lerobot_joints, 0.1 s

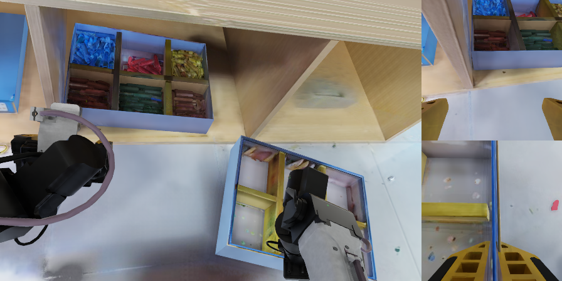R joints -7 72 43 -58 38 79, 177 -354 82, -4 -61 -79, -100 -3 8, 4. L joints -39 57 28 -18 -36 -39, 266 139 109, 81 10 -58, 20 -98 10, 93. Camera 2 1 691, 52 -16 -84, 18 -94 29
{"right_j1.pos": -7.1, "right_j2.pos": 72.2, "right_j3.pos": 42.6, "right_j4.pos": -58.3, "right_j5.pos": 38.0, "right_j6.pos": 79.0, "right_grip.pos": 4, "left_j1.pos": -39.5, "left_j2.pos": 56.7, "left_j3.pos": 27.7, "left_j4.pos": -17.5, "left_j5.pos": -36.1, "left_j6.pos": -38.8, "left_grip.pos": 99}

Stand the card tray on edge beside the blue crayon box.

{"right_j1.pos": -6.0, "right_j2.pos": 67.4, "right_j3.pos": 48.5, "right_j4.pos": -61.2, "right_j5.pos": 42.4, "right_j6.pos": 64.7, "right_grip.pos": 0, "left_j1.pos": -39.5, "left_j2.pos": 56.7, "left_j3.pos": 27.7, "left_j4.pos": -17.5, "left_j5.pos": -36.1, "left_j6.pos": -38.8, "left_grip.pos": 100}
